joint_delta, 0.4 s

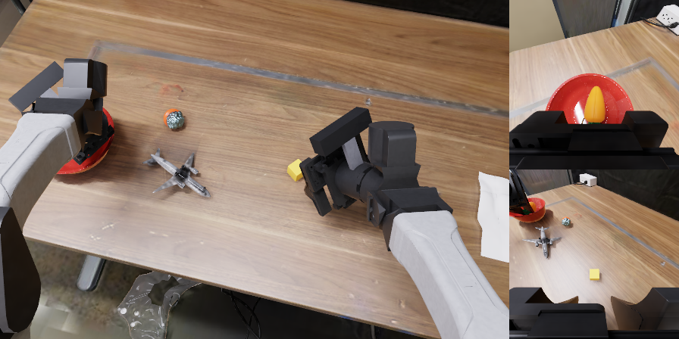R joints 16 122 92 -15 -25 -23, 501 -44 66, 49 59 -65, 76 -65 -1, 64. L joints 10 127 100 -35 -31 -47, 491 403 40, 30 59 -75, 91 -42 3, 31. Camera 155 3 751, 45 10 -89, 22 -98 0

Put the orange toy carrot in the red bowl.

R501508511498504497501 L503504499499490509471
